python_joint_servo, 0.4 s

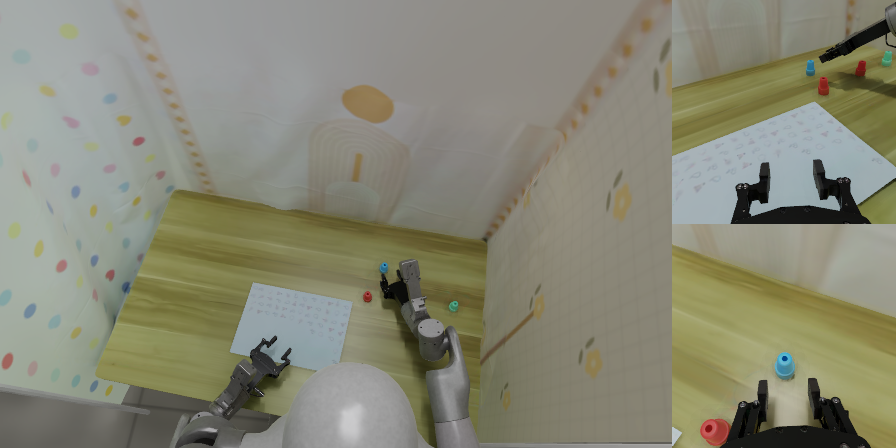R joints -7 11 -14 -105 5 39 9, 476 -103 64, 76 33 -56, 39 -92 0, 37. L joints 54 17 -7 -112 -10 -20 -30, 251 176 79, 82 -52 -25, -54 -84 0, 42. Camera 46 33 1300, 42 3 -91, 10 -99 2
right.servo_j([-0.116, 0.189, -0.237, -1.827, 0.083, 0.684, 0.155])
right.gripper.move(0.037)
left.servo_j([0.941, 0.296, -0.114, -1.946, -0.178, -0.347, -0.524])
left.gripper.move(0.042)

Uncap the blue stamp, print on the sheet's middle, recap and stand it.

right.servo_j([-0.046, 0.161, -0.260, -1.719, 0.074, 0.652, 0.149])
right.gripper.move(0.038)
left.gripper.move(0.043)
